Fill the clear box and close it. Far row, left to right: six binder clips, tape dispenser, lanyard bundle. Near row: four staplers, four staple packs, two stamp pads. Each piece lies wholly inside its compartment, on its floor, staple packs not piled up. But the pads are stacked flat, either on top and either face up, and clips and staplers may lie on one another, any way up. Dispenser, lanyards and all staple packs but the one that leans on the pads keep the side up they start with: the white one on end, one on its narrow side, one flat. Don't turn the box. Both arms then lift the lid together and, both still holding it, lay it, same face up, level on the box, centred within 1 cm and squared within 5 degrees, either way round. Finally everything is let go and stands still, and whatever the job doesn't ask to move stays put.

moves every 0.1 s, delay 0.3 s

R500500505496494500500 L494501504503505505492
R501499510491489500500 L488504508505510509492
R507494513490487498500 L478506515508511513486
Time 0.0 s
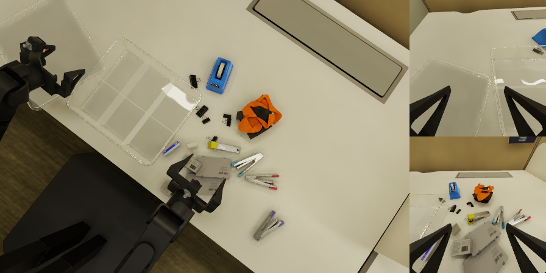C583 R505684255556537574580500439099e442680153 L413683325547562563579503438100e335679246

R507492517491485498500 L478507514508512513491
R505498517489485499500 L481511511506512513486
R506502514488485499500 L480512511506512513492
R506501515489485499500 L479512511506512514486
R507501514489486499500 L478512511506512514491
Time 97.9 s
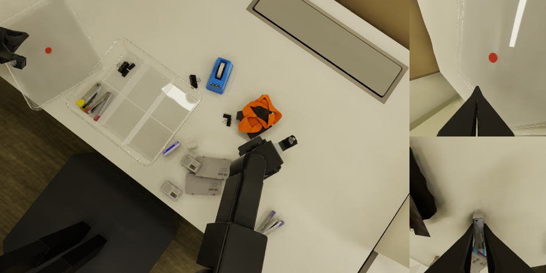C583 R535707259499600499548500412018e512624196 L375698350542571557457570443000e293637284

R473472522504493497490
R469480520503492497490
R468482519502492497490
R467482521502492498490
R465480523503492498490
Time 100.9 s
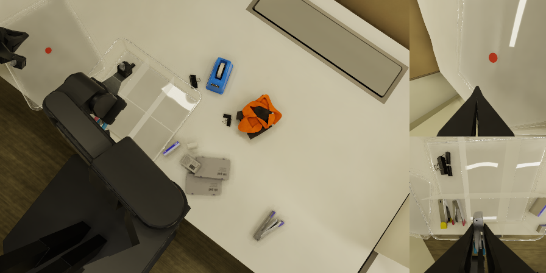C583 R440686294502600506580502440018e481624238 L375698350542571557457570443000e293637284

R489495514502498496490
R490494512503497497490
R498497510502499497490
R503502509502500497490
R502504508502500497490
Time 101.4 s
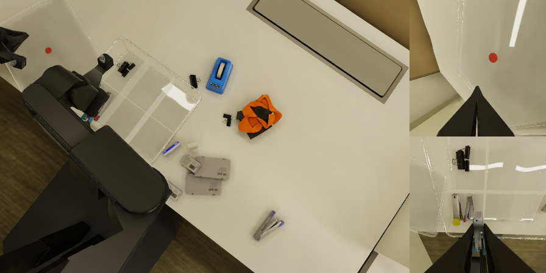C583 R431685298502600507582502443018e474624243 L375698350542571557457570443000e293637284

R498503506
R496505504
R497506504500499499490
R499505505
R501503504
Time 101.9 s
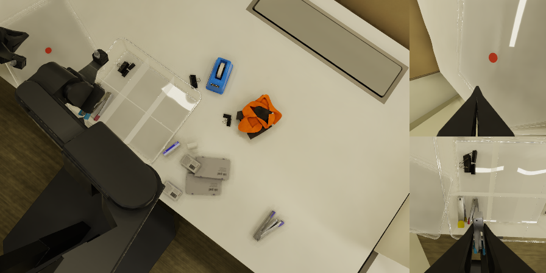C583 R431687300504600508582501443018e472624244 L375698350542571557457570443000e293637284

R502502502
R502501502
R503500503
R503500503
R502500501
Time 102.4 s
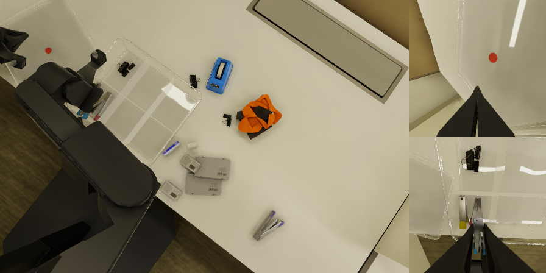C583 R429688301504600508583501444018e470626245 L375698350542571557457570443000e293637284

hold
hold
hold
R499506502
R499513504501499499490
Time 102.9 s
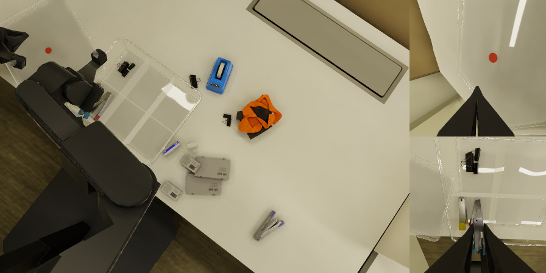C583 R430689301505600508583501444018e469626245 L375698350542571557457570443000e293637284

R501518501
R503517498
R505512499
R505510500
R505509499
R504510498
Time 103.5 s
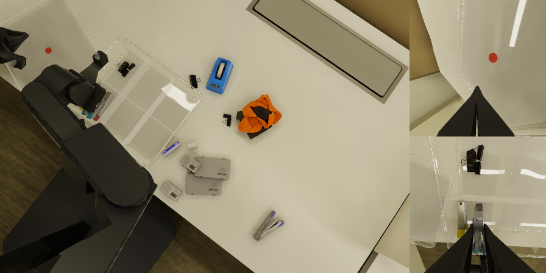C583 R430695302506599509584500445018e468629244 L375698350542571557457570443000e293637284

R504509499
R504509499
R504507499
R503504499
R502502500
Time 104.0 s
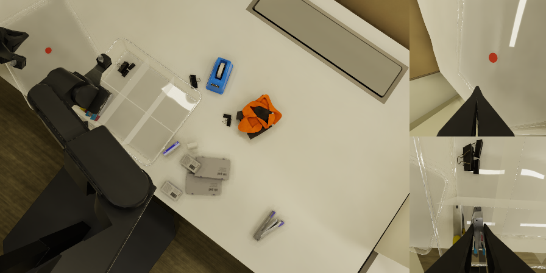C583 R430698302506599509584500446018e467631243 L375698350542571557457570443000e293637284

R502501500
R502501500
hold
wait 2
R502500500
hold
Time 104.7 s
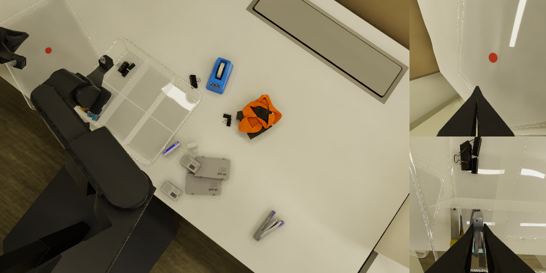C583 R431700302506599509584500445018e467632243 L375698350542571557457570443000e293637284

R501500500500500500517
R501500500500500500517
R501500500500501500511
hold
hold
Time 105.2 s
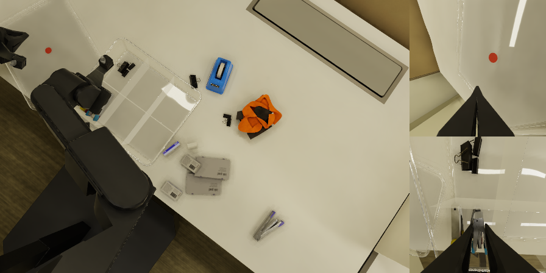C583 R431700302506599509584500445032e467633243 L375698350542571557457570443000e293637284

hold
R500493499
R500486499
R500472502
R499460504
R510460500503497499500
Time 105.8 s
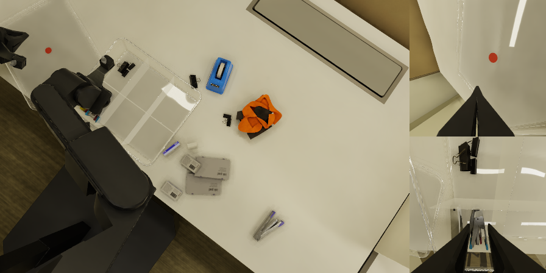C583 R431699301506600508582499443033e468631243 L375698350542571557457570443000e293637284

R517471489502498500500
R525489477
R527494476499499500500
R525495476499499501500
R523494477500499501500
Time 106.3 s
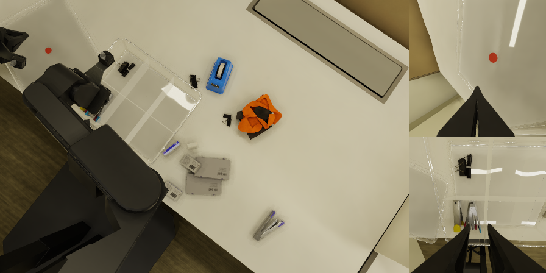C583 R436688299506599509582501442033e475626242 L375698350542571557457570443000e293637284

R524494476500500501500
R523495475
R523496475500500501500
R523496475
R522496475500500502506
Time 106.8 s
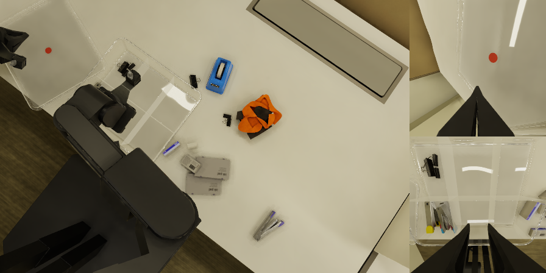C583 R452688287507599508580499440033e490625230 L375698350542571557457570443000e293637284

R522498474499500503506
R521499474499500503505
R521500473499501502500
R520500473499501502500
R520500473
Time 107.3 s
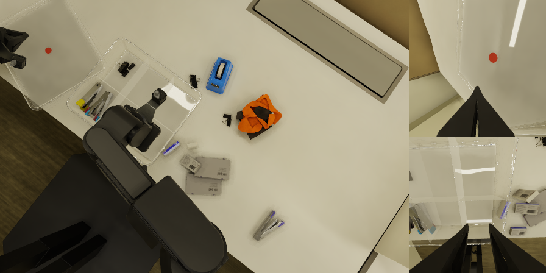C583 R466688277507600507578499438038e501624218 L375698350542571557457570443000e293637284

R521499473499501503505
R522499474499501503505
R522499474499501502505
R521499474
R520500474499501503500e510499466
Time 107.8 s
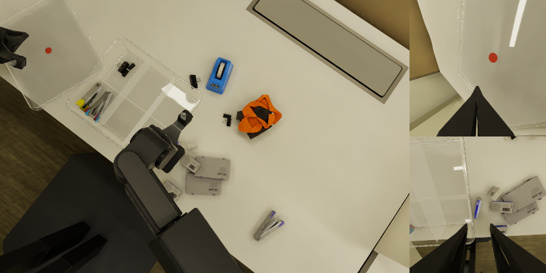C583 R481688264506600505576499435043e510623201 L375698350542571557457570443000e293637284

R521500474499501503500e509499465
R523500475500501501500
R524498475500502501500
R523498476500502501506
R523499476500501501506
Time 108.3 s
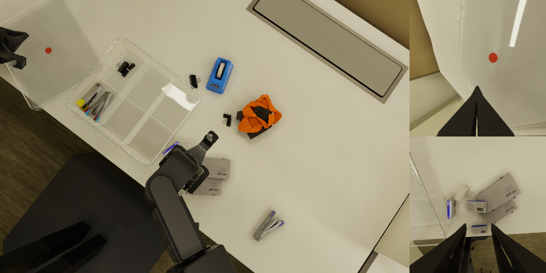C583 R494690251504600503574499433045e515621185 L375698350542571557457570443000e293637284

R522500475499501502505
R525500474499503502500
R527501475499503502500
R529502474499504501500
R529502474499504501505
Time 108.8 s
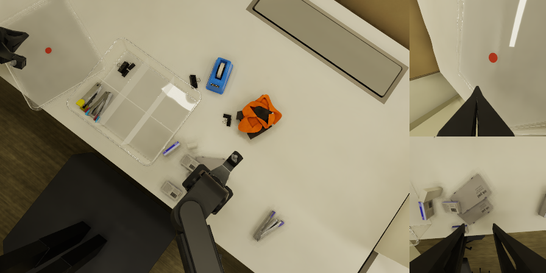C583 R507689240503600503573500432051e518617171 L375698350542571557457570443000e293637284

R528501474499504501505
R529501474498504501505
R529502474498504502500
R530502474499504501500
R530502473499504501500
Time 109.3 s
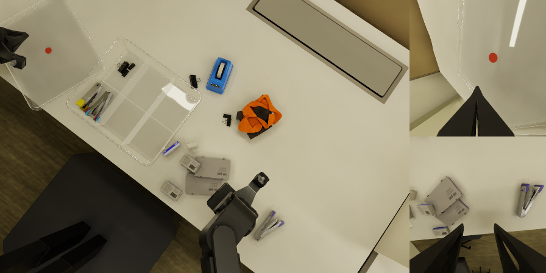C583 R521690229503600502571500430056e518612159 L375698350542571557457570443000e293637284

R529501473499504501500e497496481
R529501474499505501500e497498483
R518501483499504501500
R517503485499503500506
R515505488500501501506
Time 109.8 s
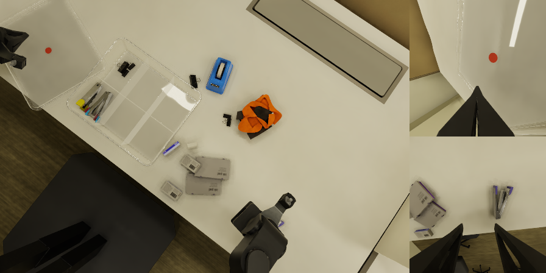C583 R533691219501600502569501428057e518609151 L375698350542571557457570443000e293637284

R517506484
R513503487499503500500
R506506494
R501509499
R500511498
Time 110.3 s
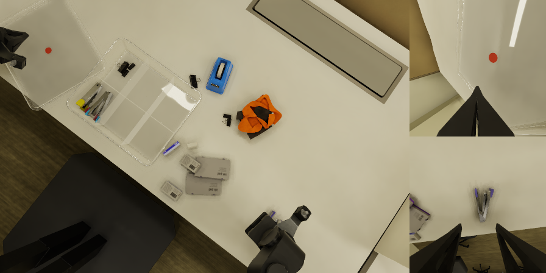C583 R542693211501600500567499426062e517609148 L375698350542571557457570443000e293637284

R498511501
R497510503
R496510503
R496510502
R496510501
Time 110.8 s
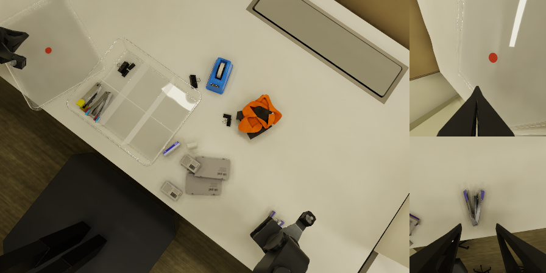C583 R545696209502600500567498425062e517609148 L375698350542571557457570443000e293637284

R495507502
R495504503
R495503503
R495503503
R495503503
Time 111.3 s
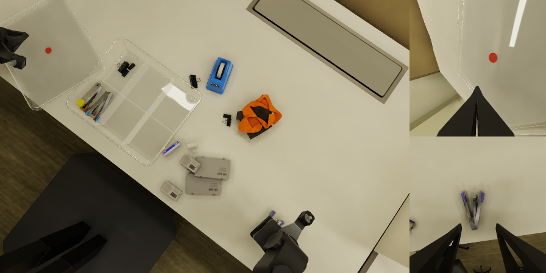C583 R545699209502600500567498425062e517611148 L375698350542571557457570443000e293637284

R495503503
R496502503
R497501502
hold
hold
hold
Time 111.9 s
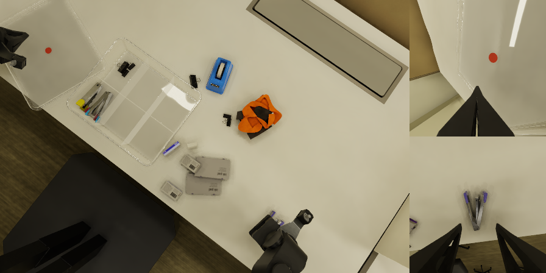C583 R544699210501600500567500425062e517612149 L375698350542571557457570443000e293637284

R499506502500501500500
R498512503500502500500
R498514503
R499508500
R502505498
R503507497
R502509497
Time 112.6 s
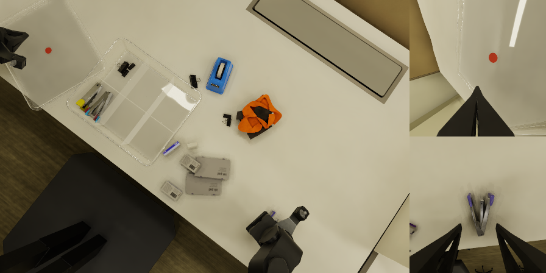C583 R543703212500600501566501425062e517614151 L375698350542571557457570443000e293637284

R501509499
R500508499
R501507498
R501505497
R501502498
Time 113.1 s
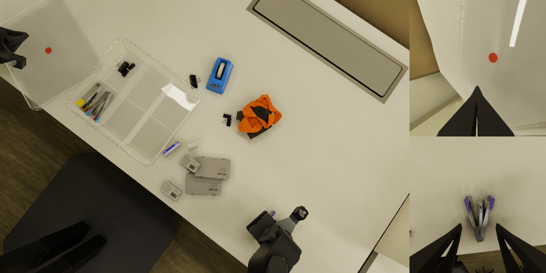C583 R543706212501600501565500424062e517615152 L375698350542571557457570443000e293637284

R500501498
R500501498
hold
R500501498
R500501498
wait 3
R501500499500501500460
R500500500500501500460
R500500500500500500460
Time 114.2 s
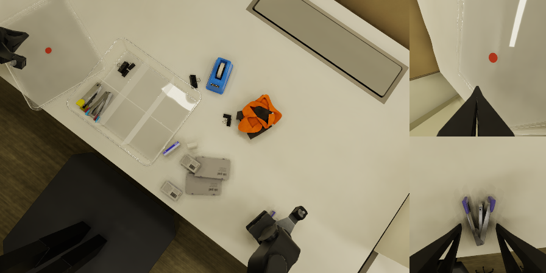C583 R543707211501600501565500424062e517616152 L375698350542571557457570443000e293637284

R501500500500500500480
R501500500500500500490
R501500500500500500491
R501500499500500500491
R501489499
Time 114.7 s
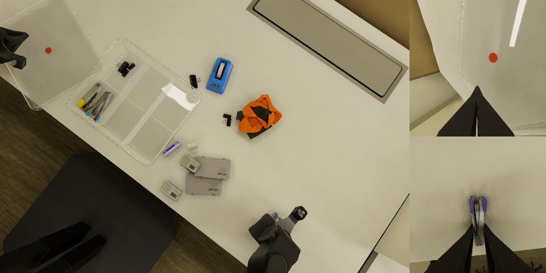C583 R543707211500600501565500424018e517616152 L375698350542571557457570443000e293637284

R501479499
R491473509
R482472521503497499490
R472474535506494500490
R469478537506494501490
R468481535505494501490
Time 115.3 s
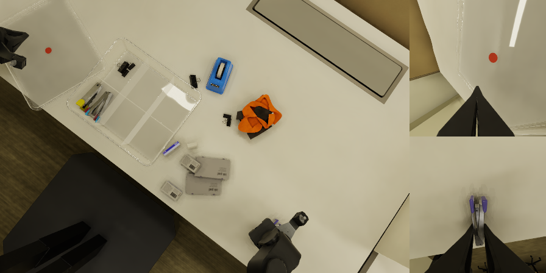C583 R542704209500600497562498422018e517614151 L375698350542571557457570443000e293637284

R467480537506494500490
R467479537506494500490
R468479535506494501490e500508510
R469480536506494500490e499510511
R468481535506495500490
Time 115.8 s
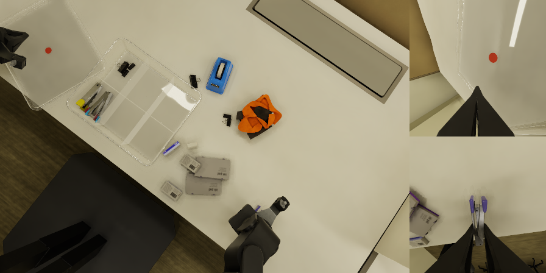C583 R528699219498600500564502424018e517615153 L375698350542571557457570443000e293637284

R464485529505494501490
R466483530505494501490
R467482529505494500490
R469481532506494499490
R468479533506494500490
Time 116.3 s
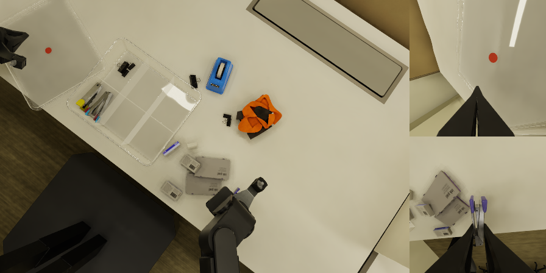C583 R513693231495600504567506426018e517620160 L375698350542571557457570443000e293637284

R468480531505494500490
R469481531505494499490
R469482531505494499490
R468484531505494500490
R468485530506495500490
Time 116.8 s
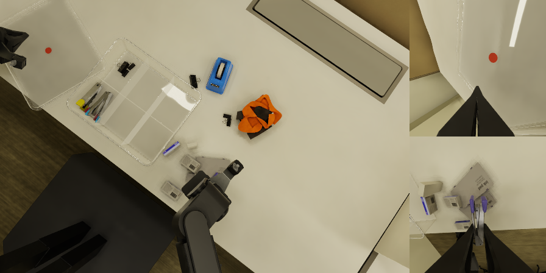C583 R500690241494600506569509428018e516623168 L375698350542571557457570443000e293637284

R468487529506495500490
R468488529505494500490
R469488530505495499490
R470487530506495499490
R470488529506495500490
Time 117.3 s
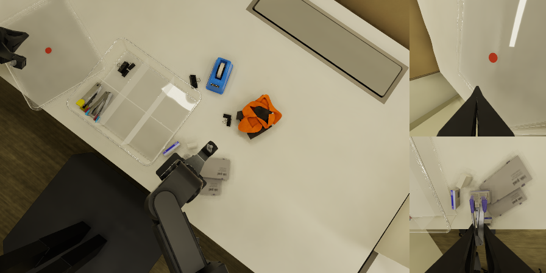C583 R484688252491599509572512431017e513628182 L375698350542571557457570443000e293637284

R471489528505496499490
R471489529505496499490
R471489530505495499490
R475491529505497499490
R477491528505498499490
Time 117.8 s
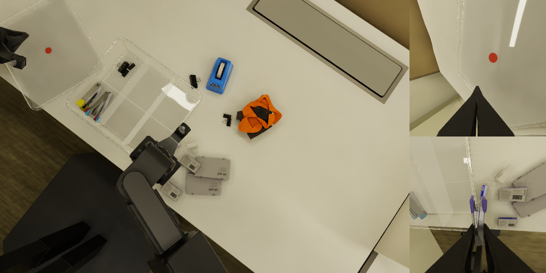C583 R470687262489599512574516435017e508633195 L375698350542571557457570443000e293637284

R476491528504498499490
R475492528504497499490
R475492530505497499490
R476491529505498499490
R476492528504498499490
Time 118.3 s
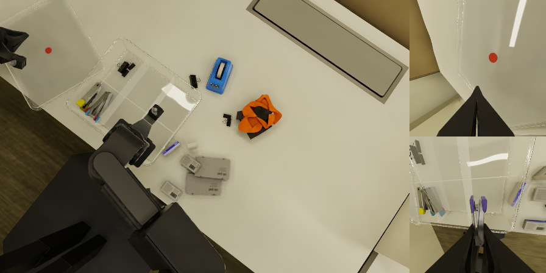C583 R454687273487598515577520439017e499637209 L375698350542571557457570443000e293637284

R475492528504497499490
R475492528504498499490
R476491528504498499490
R476491529505498499490
R477492528505498498490e476502521
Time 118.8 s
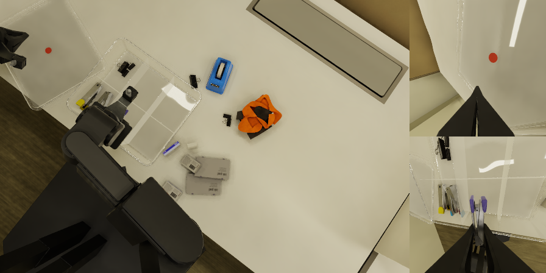C583 R439687284485597518578523442017e489639221 L375698350542571557457570443000e293637284

R487493519503499499490
R485495515502499501490
R487497514
R484497515502499501490
R485495512
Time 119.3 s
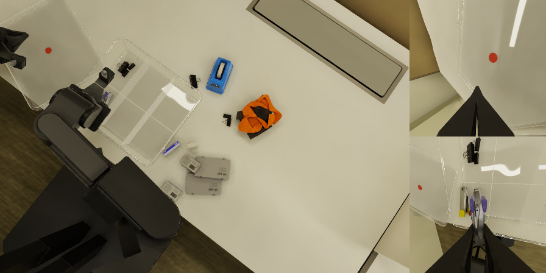C583 R429686293486597521580524445017e479640230 L375698350542571557457570443000e293637284

R491499508
R496503507
R494504506
R493502506
R494500507
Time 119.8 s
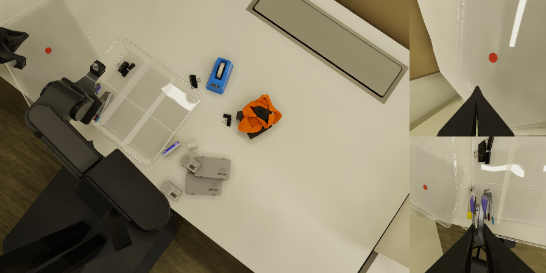C583 R425686297485596522581525446017e475640233 L375698350542571557457570443000e293637284

R495501507
R495501507502499500490e492507499
R496500505e493507498
R496498503
R499496504
